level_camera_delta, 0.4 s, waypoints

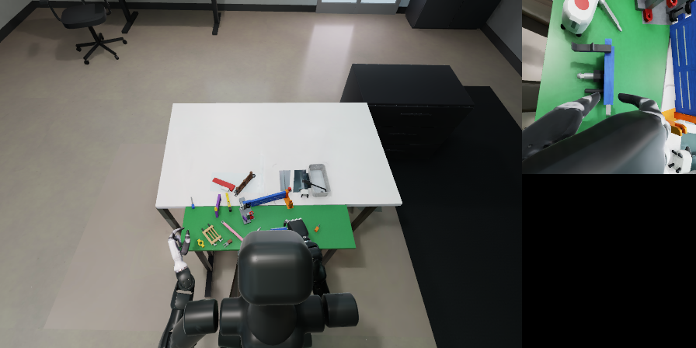R 123 1188 479, -41 85 34, -15 -42 89, 22, tips 2 92 166, 2 134 185, -10 96 122, -27 101 119, -48 106 117. L -322 1081 434, 49 -21 85, -83 -40 38, 14, tips -4 106 162, -3 143 171, 7 110 114, 24 113 115, 42 111 114. Camera 1249, 1 83 56, 100 -1 0

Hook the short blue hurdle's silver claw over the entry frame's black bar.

R496510503500500501502t500501500i500499500 L500500500500500500506t500501500i500499500
